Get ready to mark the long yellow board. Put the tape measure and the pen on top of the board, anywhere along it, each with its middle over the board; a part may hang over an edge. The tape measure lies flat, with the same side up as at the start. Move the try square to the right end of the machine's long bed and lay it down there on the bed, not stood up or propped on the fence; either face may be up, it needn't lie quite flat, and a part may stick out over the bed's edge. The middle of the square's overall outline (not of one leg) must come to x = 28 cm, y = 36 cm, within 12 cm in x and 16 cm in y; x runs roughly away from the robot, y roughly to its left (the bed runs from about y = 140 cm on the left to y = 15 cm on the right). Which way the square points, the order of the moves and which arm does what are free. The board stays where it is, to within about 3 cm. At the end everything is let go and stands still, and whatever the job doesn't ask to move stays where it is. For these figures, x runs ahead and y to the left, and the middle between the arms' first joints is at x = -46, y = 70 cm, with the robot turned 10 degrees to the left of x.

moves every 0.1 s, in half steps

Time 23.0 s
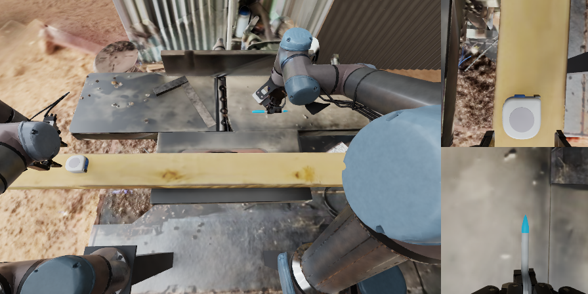C564 R552668374500600500504500400009 L374656320500600500506500400066

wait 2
R518498492
R568496470
R639494434
R704496388
R678496398
R703504359
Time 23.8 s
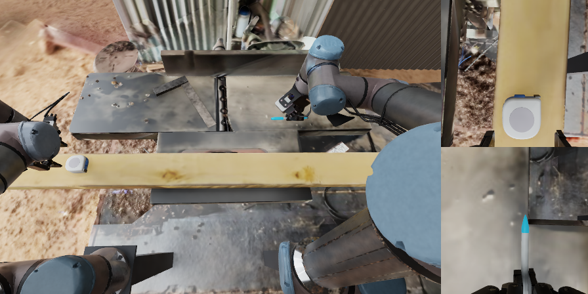C564 R572667364500600500504500400009 L374656320500600500506500400066

R707514322
R662514349
R658524321
R635532313
R614538316
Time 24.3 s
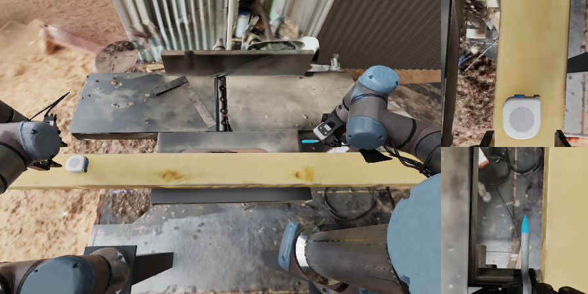C564 R598669339500600500504500400009 L374656320500600500506500400066

R586534345
R552526392
R528516435
R513510467
R506504486
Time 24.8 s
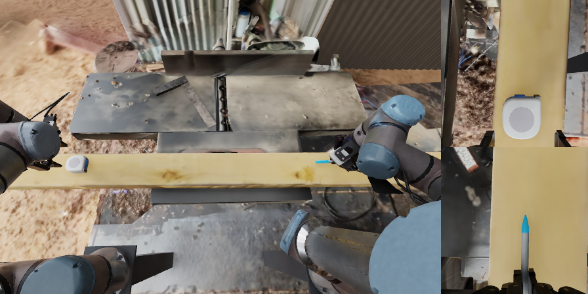C564 R606673323499600500504500400009 L374656320500600500506500400066

R504502492
R501502497
hold
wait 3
R501508502497500499491
R501514502
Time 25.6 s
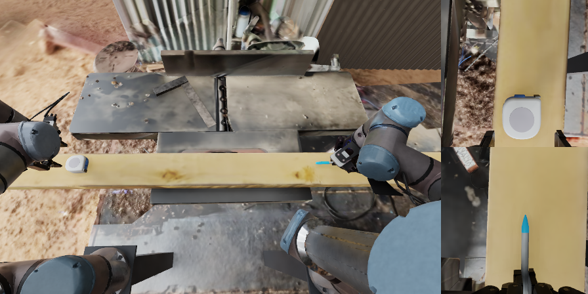C564 R607674322500600500504500400009 L374656320500600500506500400066

R501516502
R501516502
R501514502499500498535
R500512500499500498535
R500508500500500500535
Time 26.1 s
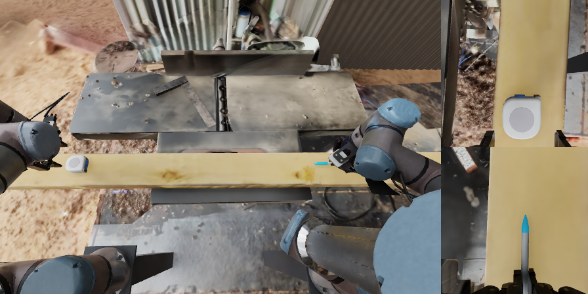C564 R607676323500600499505499400013 L374656320500600500506500400066

R500504500500500500535
R500474500500500500526
R500444500500500500511
R500414500
R500394500
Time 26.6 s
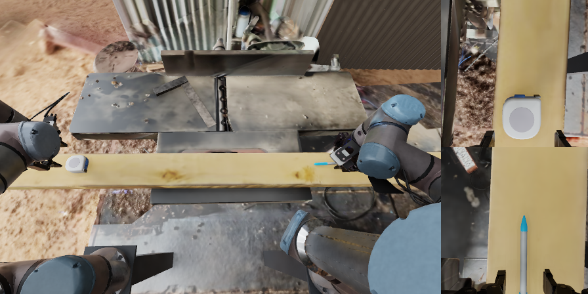C564 R607671323500600499505499400044 L374656320500600500506500400066

R500400500
R498412501
R498434501
R500452500
R500470500
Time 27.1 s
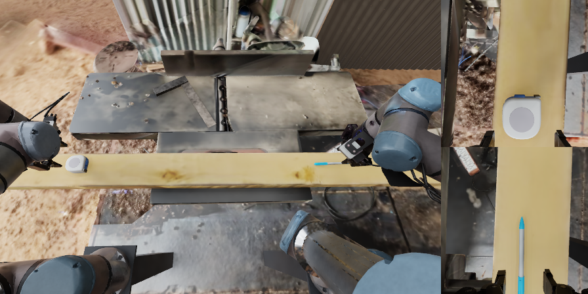C564 R607659323500600499505499400044 L374656320500600500506500400066

R500482500
R500490500
R500494500
hold
hold
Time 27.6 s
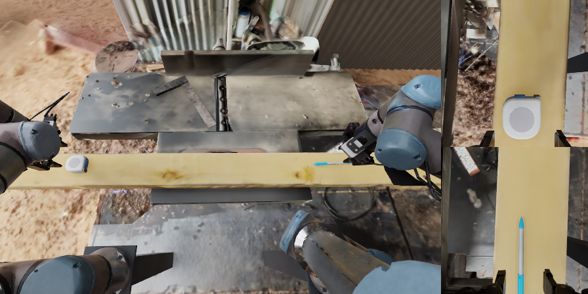C564 R607657323500600499505499400044 L374656320500600500506500400066

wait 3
L504498511
L515494548503494497500
L533490601508488493500
L560488666513482488500
L587492726515474481500
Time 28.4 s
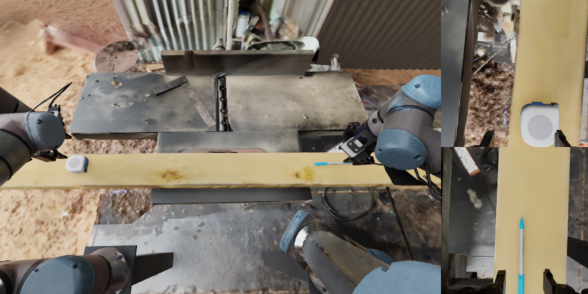C564 R607657323500600499505499400044 L377655330502600503511503401066

L577496692514478483500
L601506728514474479500
L629522759513470475500
L610520713510476478500
L638538742511474474500
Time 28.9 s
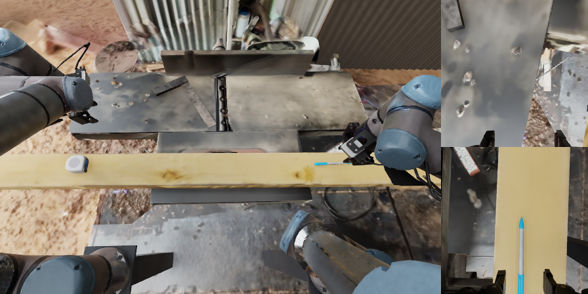C564 R607658323500600499505499400044 L393656364512599511525508403066

L608532678508480479500
L638550706509478474500
L664568723508474470500
L638560681505478475500
L660576689504478472500
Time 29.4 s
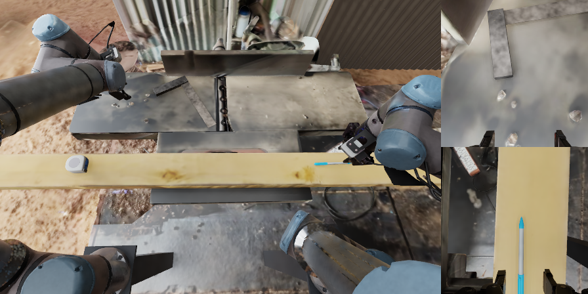C564 R607658323500600499505499400044 L413663395523596517538507408066

L667588678501478470500
L635572638501484477500
L636576627499484477500
L623572606500486479500
L601560584499488484500
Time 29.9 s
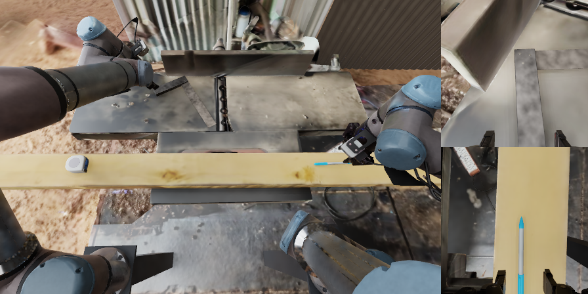C564 R607658323500600499505499400044 L433675416533592520547502412066

L572544557498492488500
L546528534500496492500
L524514518
L513508508
L508504504
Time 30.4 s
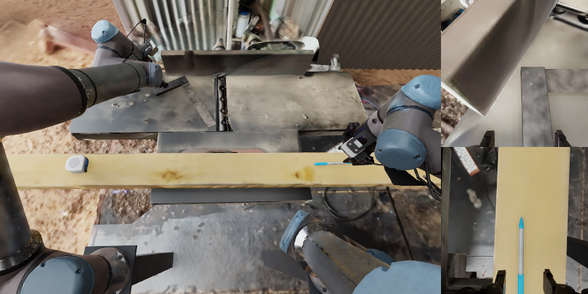C564 R607658323500600499505499400044 L440679422537591521549500413066

L505502503
L504500501
hold
hold
hold
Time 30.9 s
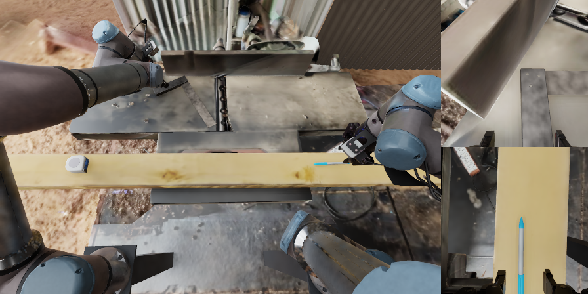C564 R607658323500600499505499400044 L441679422537591521549500413066

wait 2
L499500498
L499500496
L501500496
L502500493
L502500493
L504498492
L504498492
L502498493
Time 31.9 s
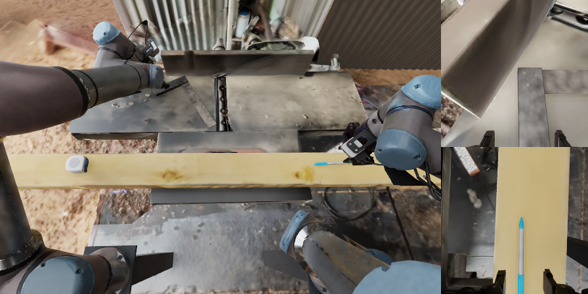C564 R607658323500600499505499400044 L441680421537591521549500413066

L502500493501498502500
L502500493
L502502493
L503502495
L503502495
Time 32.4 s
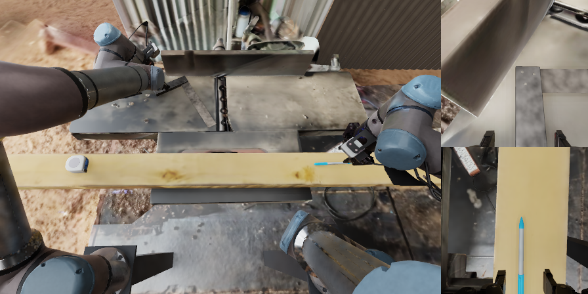C564 R607658323500600499505499400044 L442680420536591521549500413066

L503502495
L502504493
L503502495
L501502496
L501504497
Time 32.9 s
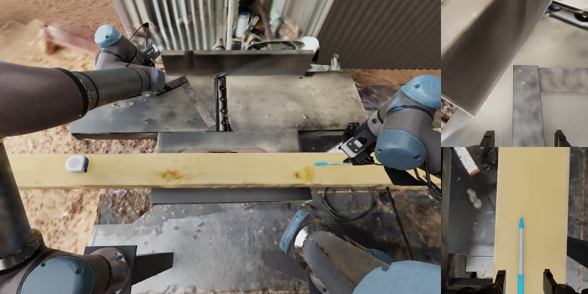C564 R607658323500600499505499400044 L442681419536591521550500413066

L499504498
L499506498
L499506498
L499508498
L499510498
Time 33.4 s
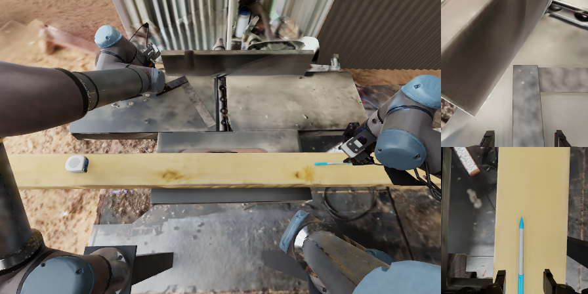C564 R607658323500600499505499400044 L442681419536591521550501413066

L499510498
L499512498
L499512498
L499512498
L499512498
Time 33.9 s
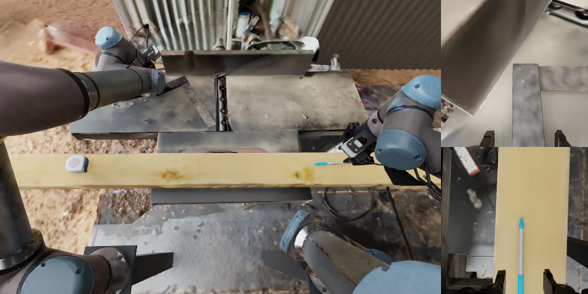C564 R607658323500600499505499400044 L442682419536591521550501413066

L499512498
L499512498
L499512498
L500512500
L500512500
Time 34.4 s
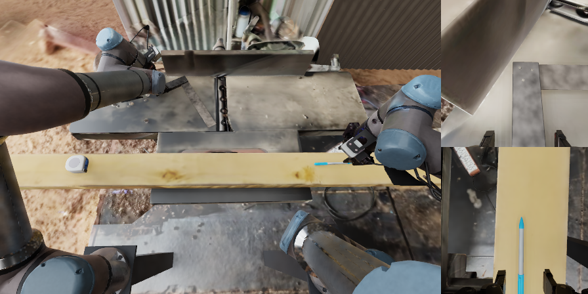C564 R607658323500600499505499400044 L442683419536591521550501413066

L500510500
L499510498
L500510500
L499508498
L499510498
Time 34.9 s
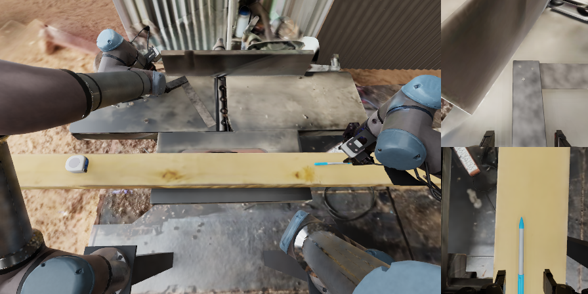C564 R607658323500600499505499400044 L442684419536591521550501413066

L499510498
L499510498
L499510498
L499510498
L499510498
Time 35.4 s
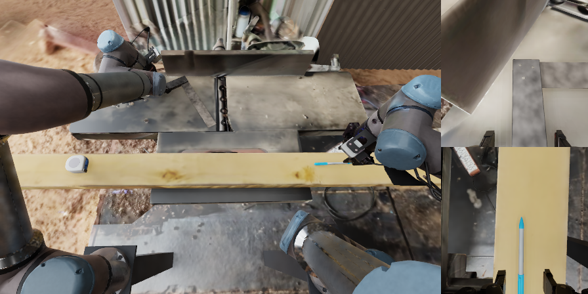C564 R607658323500600499505499400044 L442685419536591521550501413066

L499510498
L499512498
L499510498
L499510498
L499510498
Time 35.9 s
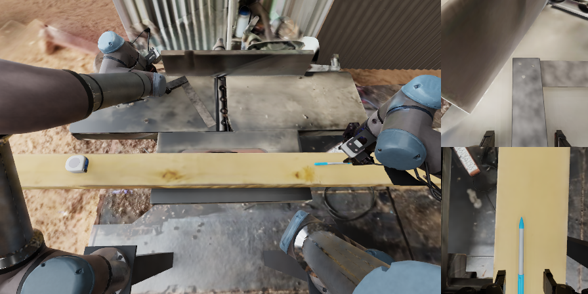C564 R607658323500600499505499400044 L442686419536591521550501413066

L499510498
L500510500
L500512500
L500510500
L499506498498498501460
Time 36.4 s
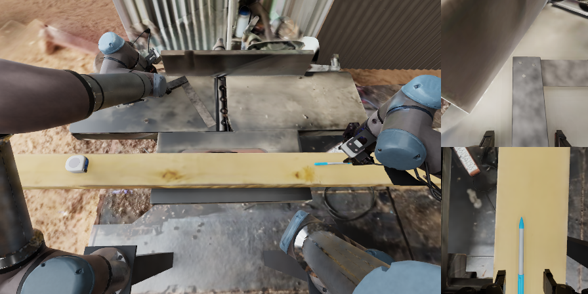C564 R607658323500600499505499400044 L442687419536591521550501413067

L500500500500500500460
L500500500500500500460
L500498500
L496496493501500502460
L493492485499500503463
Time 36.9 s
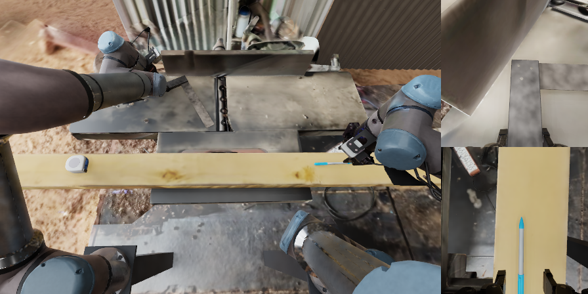C564 R607658323500600499505499400044 L442685419537590522550501413038

L496490487498500501463
L497490490498500501463
L498492494
L499492498
L499494498
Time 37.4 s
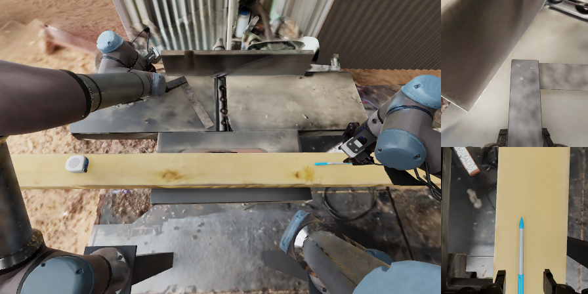C564 R607658323500600499505499400044 L442685418536591521550500413038

L499496498
hold
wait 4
L501468496
L503434491
L511406463
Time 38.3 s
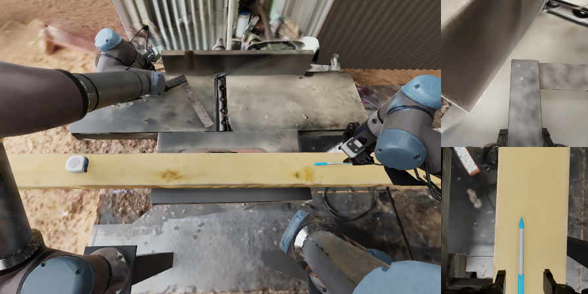C564 R607658323500600499505499400044 L442681417536591521550500413038

L521386439
L529380418
L533380406
L530398413
L527416425
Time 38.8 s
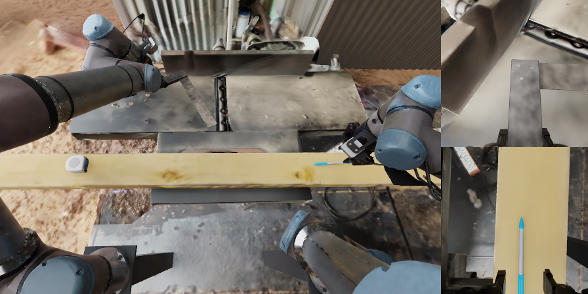C564 R607658323500600499505499400044 L446664406536591521550500413038

L518440444
L515458460
L509474476
L506486486
L504494492
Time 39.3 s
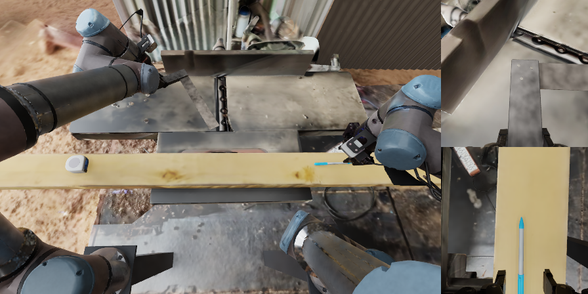C564 R607658323500600499505499400044 L447657400536591521550500413038

L503498497
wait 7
L505502503
L518506509499496503490
L541512517497492503490
L570520529495484504490
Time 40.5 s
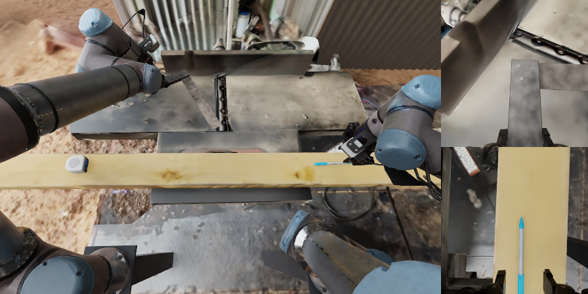C564 R607658323500600499505499400044 L450657401535591521551500414038

L602528537494478506490
L633534544492472507490
L662540548492466509490
L691546547492460509490
L715552544492456509490
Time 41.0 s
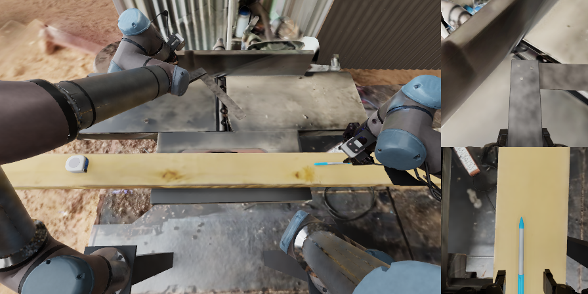C564 R607658323500600499505499400044 L470662407528593522563499423038

L735556536494452508490
L753558524498450507490
L697546514500460506490
L706546501501460504490
L713546490505460503490
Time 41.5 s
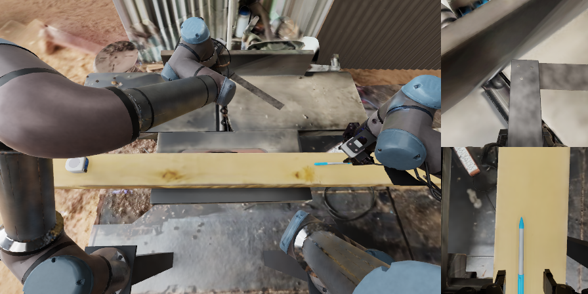C564 R607658323500600499505499400044 L503670411519595526580501439038

L730550479506456500490
L743552466510454497490
L742550456511454495490
L729548448511458495490
L709542443510462493490
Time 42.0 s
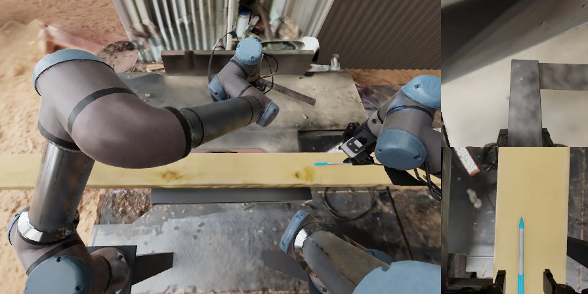C564 R607658323500600499505499400044 L538677406513593534591502459038

L679538444510468493490
L646530450508474493490
L606524463506480494490
L568516475505488496490
L539510486504492499490
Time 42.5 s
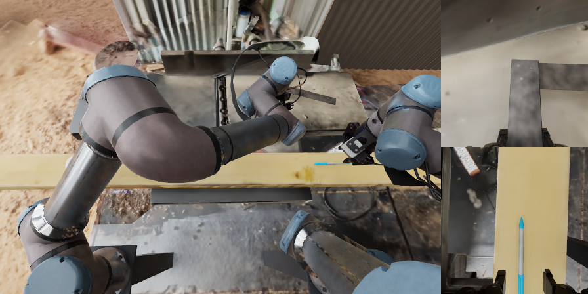C564 R607658323500600499505499400044 L558681399512591540596500471038

L519508494
L510504497
L504504499
L502504499
hold
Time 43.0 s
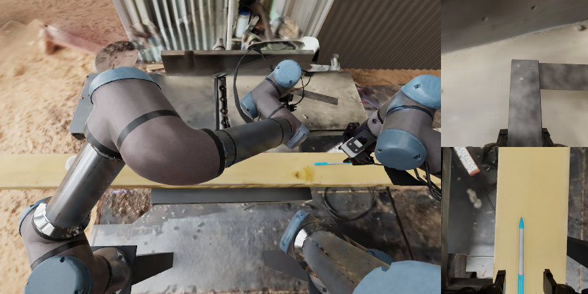C564 R607658323500600499505499400044 L560681398511591541596501473038

hold
hold
hold
L501508502
L499516503499502498490
L501518502
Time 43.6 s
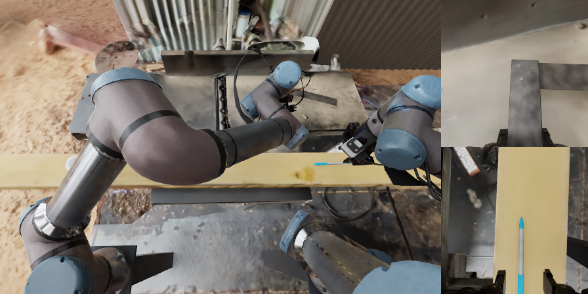C564 R607658323500600499505499400044 L560682398511591541596501473038

L501518502
L496516501500502500528
L496514501498500501528
L496510501498500501528
L496506501498500501528
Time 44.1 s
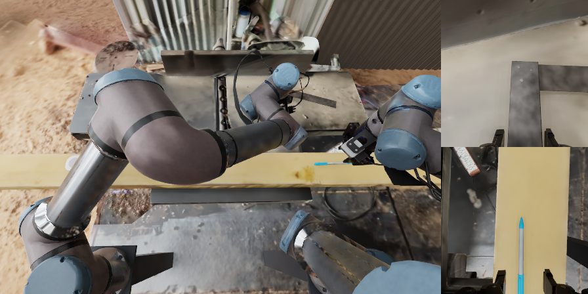C564 R607658323500600499505499400044 L561684399512591540596500472053

L498476501500500500520
L498446501500500500505
L498416501
L498388501
L498394501
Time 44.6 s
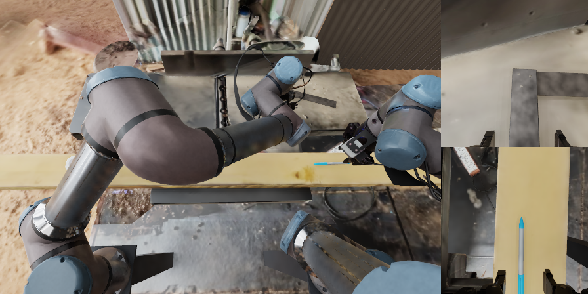C564 R607658323500600499505499400044 L560677399511591540596500472066

L498406501
L498430501
L498448501
L498466501
L498478501
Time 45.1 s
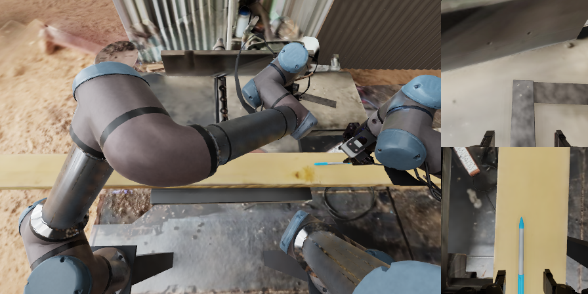C564 R607658323500600499505499400044 L560668398511591540596500472066

L498484501
L498488501
L498492501
L500494500
L500498500
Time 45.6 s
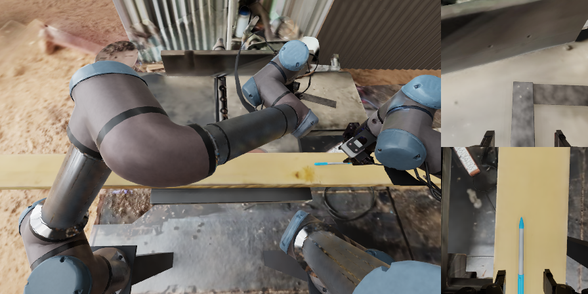C564 R607658323500600499505499400044 L560666398512591540596500472066

hold
hold
hold
hold
hold
